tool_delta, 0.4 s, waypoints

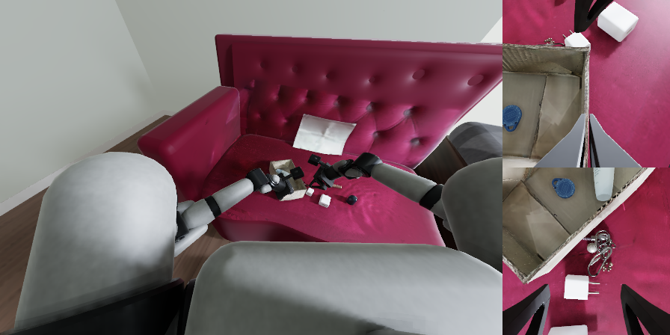R 294 550 440, -39 88 28, 56 -1 83, 61. L 180 558 387, 69 71 16, 22 0 -98, 3. Base. Camera 634, 0 72 69, 100 0 0

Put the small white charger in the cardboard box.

R486500500497503506501 L497501500500499499497 B500500500
